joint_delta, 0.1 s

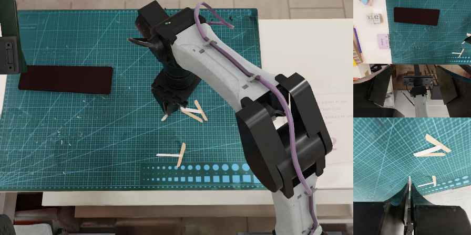R joints 34 118 94 -66 -1 69, 291 10 60, -2 0 -100, -56 -83 1, 4. L joints 12 86 111 -88 6 9, 273 275 306, 45 -1 -89, 1 -100 2, 87. Camera -6 -10 850, 33 1 -94, -1 -100 -1

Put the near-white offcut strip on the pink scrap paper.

R498498500502501503496
